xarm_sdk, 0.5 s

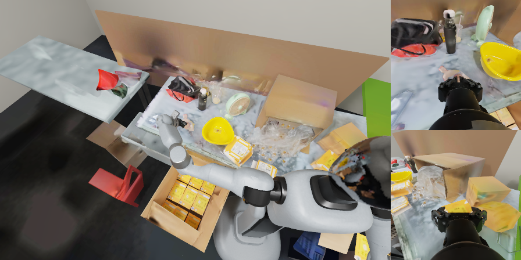R 296 -466 173, 74 30 -60, 37 -93 -1, 102. L 562 581 87, 52 -38 -77, -59 -81 0, 10. Camera -168 447 1224, 51 4 -86, 9 -100 0
right.set_servo_cartesian([295.9, -466.5, 172.5, -179.2, -53.0, 20.8])
right.set_gripper_position(850)
left.set_servo_cartesian([561.9, 581.5, 86.5, -179.7, -39.9, -36.4])
left.set_gripper_position(81)

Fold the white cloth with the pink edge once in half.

left.set_servo_cartesian([516.0, 574.0, 114.0, -181.2, -41.2, -35.2])
left.set_gripper_position(36)
